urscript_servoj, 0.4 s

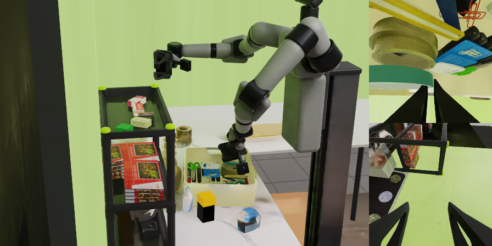R joints -10 64 6 -93 -32 -72 -1, 470 -259 430, 43 90 -11, 0 12 99, 58. L joints -50 2 -115 -84 -115 -6 -23, 218 -177 77, 17 -62 -76, 95 30 -2, 8. Camera 753 1793 1003, -17 -92 -35, -98 19 0
servoj([-0.1731, 1.1091, 0.1011, -1.6239, -0.5643, -1.2537, -0.0137]) # right
rq_move(90) # right
servoj([-0.8711, 0.0365, -2.0081, -1.4696, -2.0026, -0.1023, -0.4030]) # left
rq_move(231) # left

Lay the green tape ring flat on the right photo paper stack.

rq_move(88) # right
servoj([-1.1229, 0.2881, -1.9572, -1.8301, -1.8456, -0.1039, -0.5276]) # left
rq_move(255) # left
